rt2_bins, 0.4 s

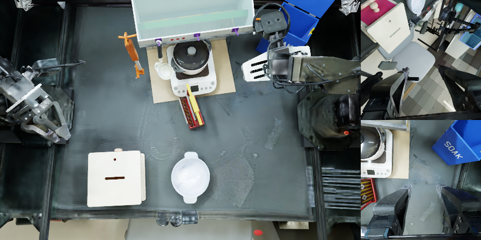R 106 -207 216, 45 -2 -90, 23 -96 14, 44. L -104 274 308, -58 -60 -55, 1 -68 74, 54. Camera -177 14 870, 20 0 -98, 2 -100 0

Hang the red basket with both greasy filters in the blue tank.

0 104 156 124 131 115 134 78 128 129 128 128 128 128 35
